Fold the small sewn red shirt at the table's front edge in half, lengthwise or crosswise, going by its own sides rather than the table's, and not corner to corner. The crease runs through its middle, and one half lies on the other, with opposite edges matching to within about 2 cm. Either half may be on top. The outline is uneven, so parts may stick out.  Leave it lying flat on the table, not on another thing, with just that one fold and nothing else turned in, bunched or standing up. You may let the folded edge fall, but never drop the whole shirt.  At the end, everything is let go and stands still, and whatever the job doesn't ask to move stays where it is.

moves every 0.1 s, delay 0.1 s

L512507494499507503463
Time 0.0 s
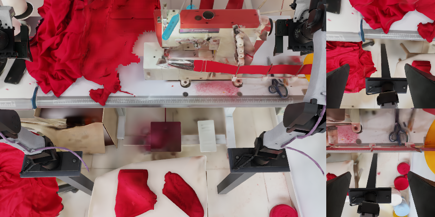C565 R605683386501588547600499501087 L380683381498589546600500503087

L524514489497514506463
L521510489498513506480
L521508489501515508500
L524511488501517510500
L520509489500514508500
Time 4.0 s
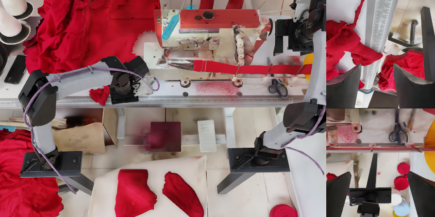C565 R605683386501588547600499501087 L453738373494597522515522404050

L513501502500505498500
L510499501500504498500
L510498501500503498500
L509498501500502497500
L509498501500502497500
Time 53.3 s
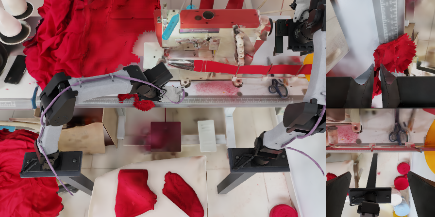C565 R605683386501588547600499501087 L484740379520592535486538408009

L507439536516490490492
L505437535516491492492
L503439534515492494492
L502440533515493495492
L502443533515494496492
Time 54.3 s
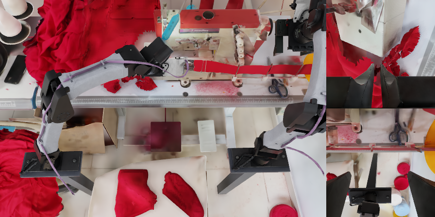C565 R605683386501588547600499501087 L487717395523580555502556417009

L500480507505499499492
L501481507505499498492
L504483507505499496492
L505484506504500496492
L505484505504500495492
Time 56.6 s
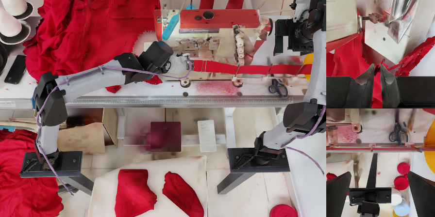C565 R605683386501588547600499501087 L491710400528560574512575435009

L482514482503500510492
L482514486499500509492
L484512488498500507492
L485513488498501506492
L485513487498501506492
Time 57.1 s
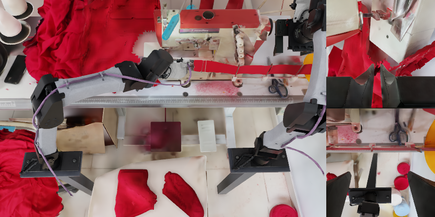C565 R605683386501588547600499501087 L490710398526555579511580441009

L488513489498501505492
L493512492498501504492
L497511494498501503492
L498508496
L499504498
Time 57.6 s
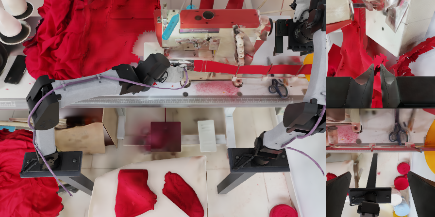C565 R605683386501588547600499501087 L487713396524557579507580440009

L500502499
hold
hold
hold
hold
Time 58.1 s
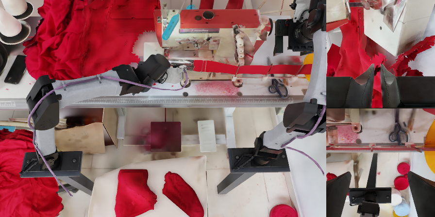C565 R605683386501588547600499501087 L487713396524557578507580440009

hold
L500497502500497499492
L500495505501494498492
L502493508502494497492
L505491512504494496492
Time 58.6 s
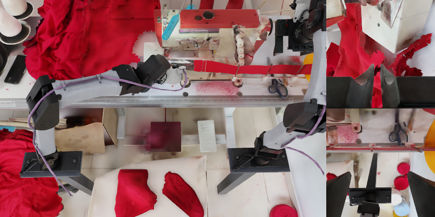C565 R605683386501588547600499501087 L486713395522559578506579439009

L505497512503496497492
L504501511502496498492
L505503509501497499492
L505503509501497499492
L505504508501497499492
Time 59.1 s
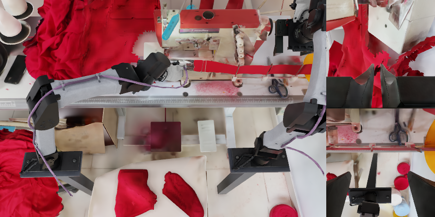C565 R605683386501588547600499501087 L486710396522556580509580441009

L504506508
L504506508
L503506506
L502504505
L500501504
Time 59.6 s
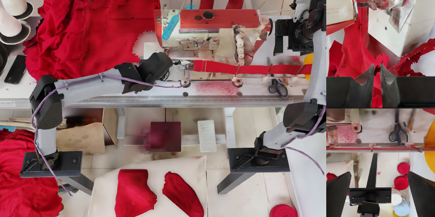C565 R605683386501588547600499501087 L487712397521556580509581441009

L500499503
L499499502
hold
hold
hold
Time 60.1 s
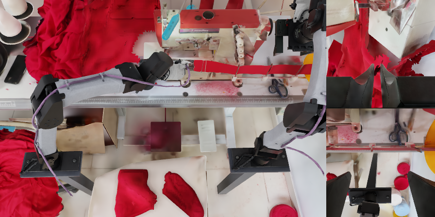C565 R605683386501588547600499501087 L488712398520555581511581442009

L499508496
L499516492499500500492
L497525486
L495532480496501503492
L495531477496502503492
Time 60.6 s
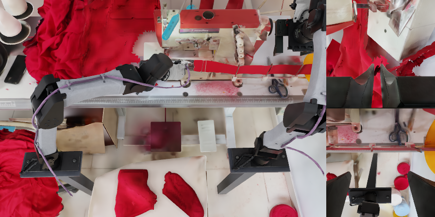C565 R605683386501588547600499501087 L487715398520554581513581443009

L498527474497502502492
L497527471496502502492
L498528469495503501492
L498527468495503499492
L498523469496503498492
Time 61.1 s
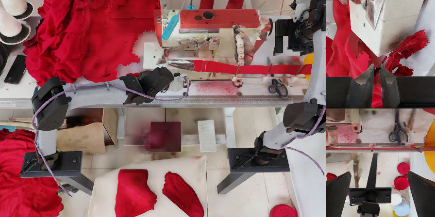C565 R605683386501588547600499501087 L486724392518556581510581442009

L498519468496503499492
L497516468496502499492
L496508476497501498492
L494508477497501498492
L494507478497501498492
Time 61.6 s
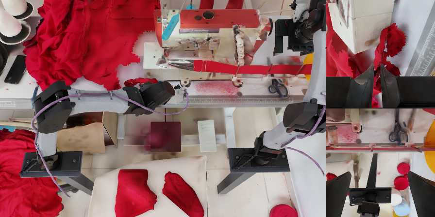C565 R605683386501588547600499501087 L487732384519558579509579439009

L494509477497501499492
L495507480498501499492
L495506482498501499492
L494506482497501499492
L494507482497502499492
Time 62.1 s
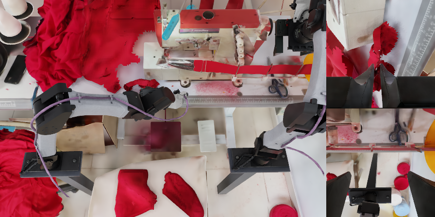C565 R605683386501588547600499501087 L486734380519558579510579439009

L494507481497502499492
L494507481497502499492
L495506482497501499492
L495504485497501499492
L494503488497501499492
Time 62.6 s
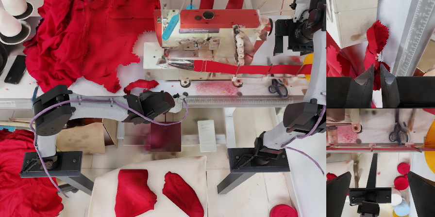C565 R605683386501588547600499501087 L486736376520559578510578439009

L494503489
L494503489498502500492
L493502490498502501492
L494502490498502501492
L497499492
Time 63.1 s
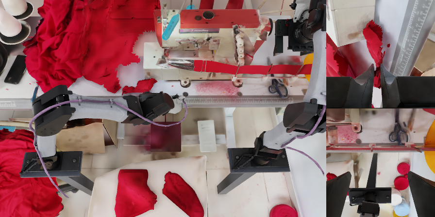C565 R605683386501588547600499501087 L485736375519560578511578438009

L499499494
L499500496
L499502498
L499502499
L500502499
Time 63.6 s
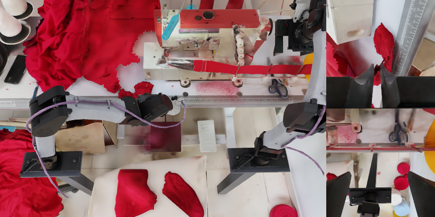C565 R605683386501588547600499501087 L485736374521560577510577437009

hold
hold
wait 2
L499501487500503501492
L498502474500507502492
L500496491498504501492
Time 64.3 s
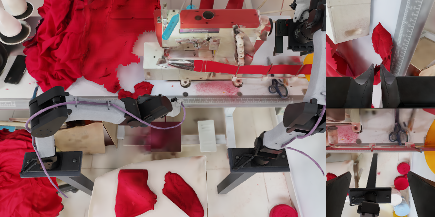C565 R605683386501588547600499501087 L484737371521561576508577436009

L503488517496499499492
L505488538492496498492
L509491549488495497492
L510503544483497499492
L511516535480500501492
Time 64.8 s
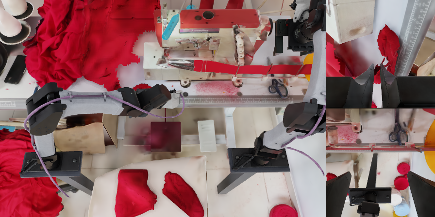C565 R605683386501588547600499501087 L483733378519569570510569429009

L512520526478503501492
L513517521477504500492
L513515518477505499492
L513514517477505497492
L512515516477505497492
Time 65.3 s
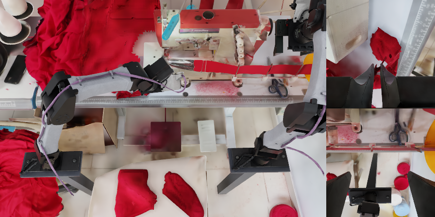C565 R605683386501588547600499501087 L483737386514587546510545411009

L512516515477505498492
L512518514482504498492
L512519513489503498492
L510518511493503498492
L508516510494502499492
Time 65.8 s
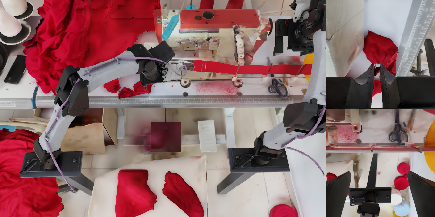C565 R605683386501588547600499501087 L485740391514596525509524403009

L506515511495501500492
L505517513495501500492
L504517512496501500492
L503515510497501500492
L502513508
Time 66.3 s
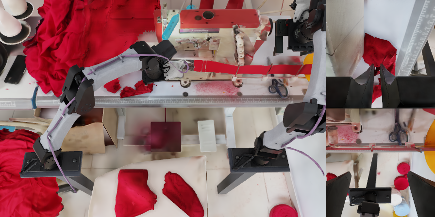C565 R605683386501588547600499501087 L486742392514597520510519402009

L501512508
L501512508
L501512508
L500510506
L500507504
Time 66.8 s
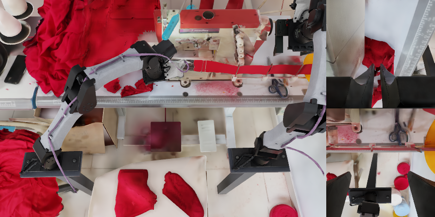C565 R605683386501588547600499501087 L487744393514597519510518402009

L500503503
L500501502
L500501502
hold
hold
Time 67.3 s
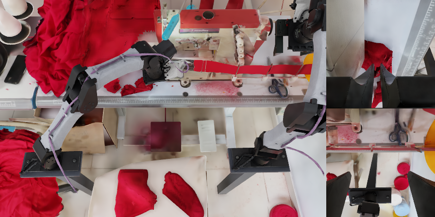C565 R605683386501588547600499501087 L487745394514597518508517402009

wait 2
L498490490498504499492
L497480480496508497492
L497474467496511496492
L498467457498512495492
L503467455501510494492
L507471455503509493492
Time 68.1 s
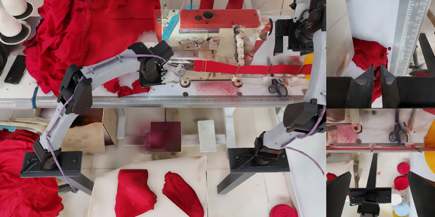C565 R605683386501588547600499501087 L484743388515598513501513401009

L507478458503507495492
L503483469502504497492
L501487475502502497492
L500489478502501497492
L500489476502501497492
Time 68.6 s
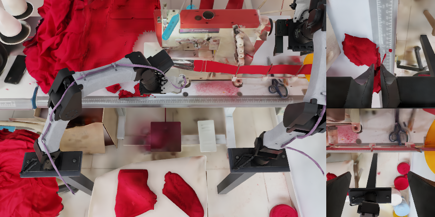C565 R605683386501588547600499501087 L485740378520597515493517402009

L500488476
L500488477
L500489479501499498492
L500489480502499498492
L500489481502500498492
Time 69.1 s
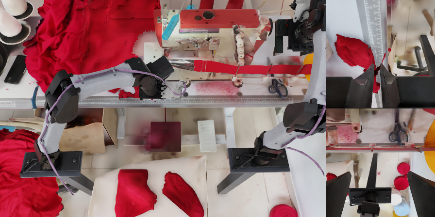C565 R605683386501588547600499501087 L485741373520597516491517402009

L499488484502499497492
L499487488502499497492
L499486490502499497492
L499486490502499497492
L499486490502499497492
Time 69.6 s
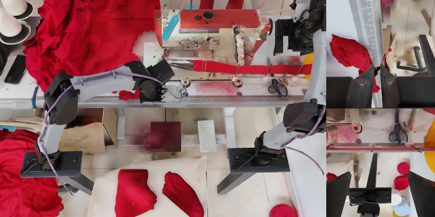C565 R605683386501588547600499501087 L486741371520597516491518402009

L499486490501499497492
L500487493
L500491496
L499497497
L499500498
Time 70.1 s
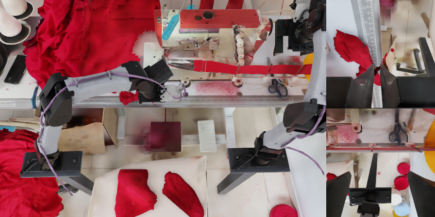C565 R605683386501588547600499501087 L486738369523596517492519402009

L499501498
hold
hold
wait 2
L499489516499501503509
L499478532498501506500
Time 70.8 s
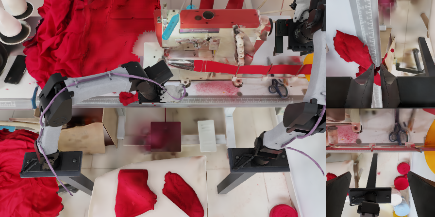C565 R605683386501588547600499501087 L485737368521596516492518402009

L506491544497498501500
L508518549496496497500
L501537539492496498500
L503533525493498499500
L505523522495497496500
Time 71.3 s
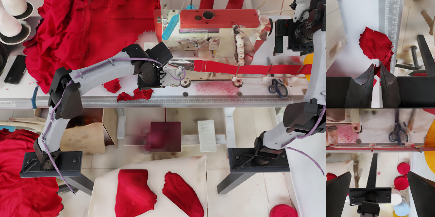C565 R605683386501588547600499501087 L484735381519597514500514401009

L508515523496496493500
L508515525496494492500
L505517523495493494500
L505518517495494495500
L506517514497495500500
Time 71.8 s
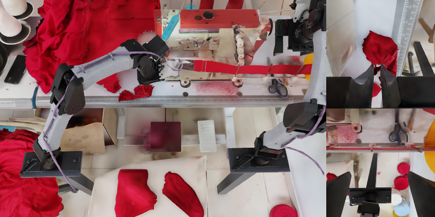C565 R605683386501588547600499501087 L484738388524596513507511401009

L506516513499494504500
L505517513499494507500
L502518514502493510500
L502518515505493512500
L502516513505494511500
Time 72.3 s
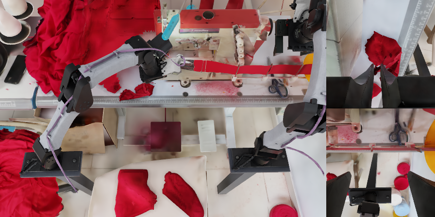C565 R605683386501588547600499501087 L485740392518597514514511402009

L501515511504496508500
L500515509502497505500
L500514507501498503500
L500515506
L500515505
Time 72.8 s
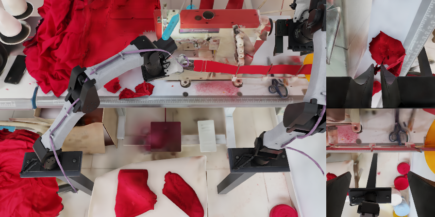C565 R605683386501588547600499501087 L486740394511598519517517403009

L500516505
L500514504
L500509503
L500506501
L501504500
